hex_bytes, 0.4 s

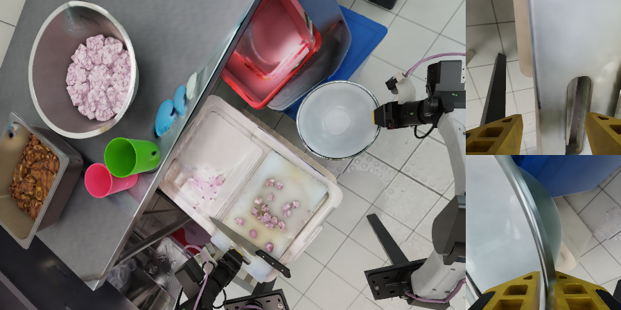R 134 857 72, -62 78 1, 78 62 11, 7. L -279 849 -379, 16 97 20, 55 -26 80, 47. Camera 869, -32 95 -4, 95 32 0

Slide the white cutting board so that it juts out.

7BD8668B18067E881CFFF7F87FA80B8037F67F67FC
